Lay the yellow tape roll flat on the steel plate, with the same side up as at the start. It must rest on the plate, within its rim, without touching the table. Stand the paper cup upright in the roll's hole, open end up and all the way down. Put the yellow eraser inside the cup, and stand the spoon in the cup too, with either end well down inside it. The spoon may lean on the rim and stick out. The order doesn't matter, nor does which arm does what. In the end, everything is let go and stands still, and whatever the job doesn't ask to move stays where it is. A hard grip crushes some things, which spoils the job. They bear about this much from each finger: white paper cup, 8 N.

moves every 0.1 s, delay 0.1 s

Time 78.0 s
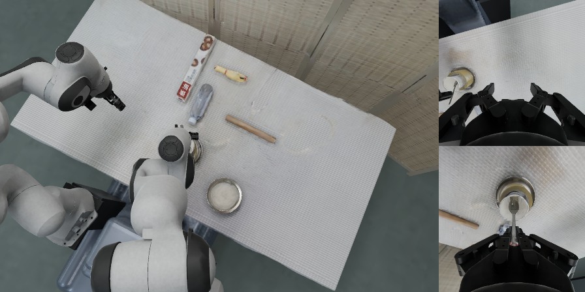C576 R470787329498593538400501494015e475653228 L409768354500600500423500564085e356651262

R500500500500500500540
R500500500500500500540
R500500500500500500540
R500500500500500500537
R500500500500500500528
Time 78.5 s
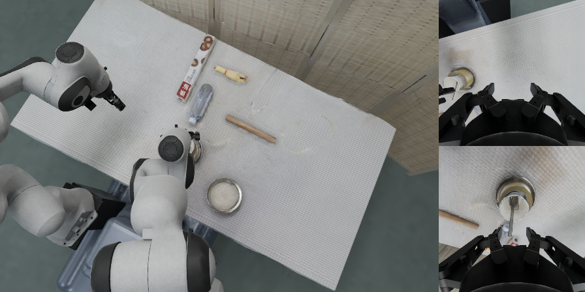C576 R470787329498593538400501494062e475653228 L409768354500600500423500564085e356651262

R500500500500500500518
R500500500500500500509
hold
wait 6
R501488500
R501476499
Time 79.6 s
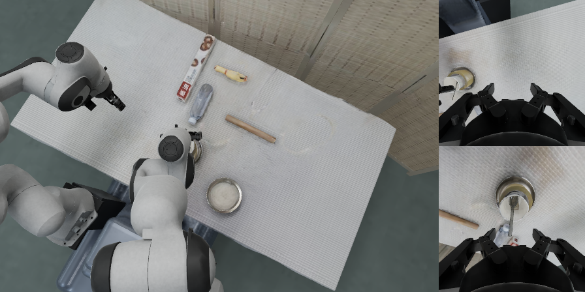C576 R470787329498593538400500494085e474653227 L409768354500600500423500564085e356651262

R503464497497500500500
R503456493494499500500
R505451489490498499500
R507450486488498499500
R509452483486498500500
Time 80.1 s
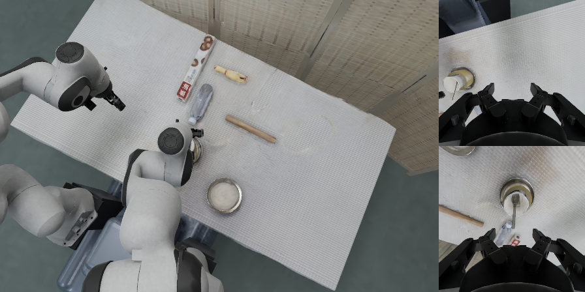C576 R472778329499594533400501496085e471651219 L409768354500600500423500564085e356651262

R511454481485497500500
R509467484489497500500
R505478489493497501500
R502489491496497501500
R499495492497497501500
